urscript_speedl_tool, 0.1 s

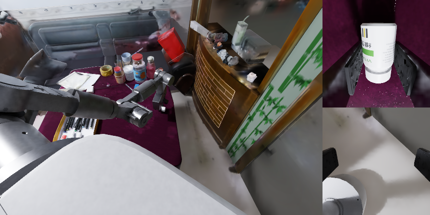R 511 818 26, 24 90 36, 81 1 -58, 94. L -8 839 724, 4 100 8, -29 9 -95, 32. Base. Head 34 49. Camera 870, -1 75 66, 100 1 0

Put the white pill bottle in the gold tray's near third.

speedl(in_tool([0.000, 0.000, 0.000, 0.00, 0.00, 0.00]), a=5) # right
rq_move(1) # right
speedl(in_tool([-0.001, 0.005, -0.035, 0.00, 0.00, 0.00]), a=5) # left
rq_move(195) # left
set_base([0.000, 0.000, 0.00])
set_head([0.00, 0.00])
